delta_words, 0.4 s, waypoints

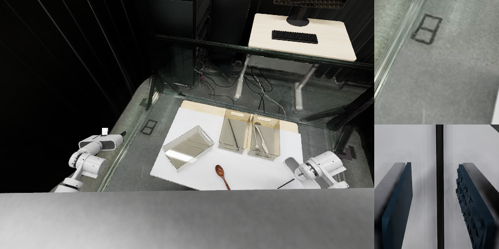R 535 851 243, 41 89 19, 42 0 -91, 24. L -415 755 460, -1 67 75, 100 -1 2, 94. Base. Camera 887, -2 83 56, 100 3 0

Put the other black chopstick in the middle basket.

R right 1 down 19 near 3 tipaway 0 close 2 L right 0 tipaway 0
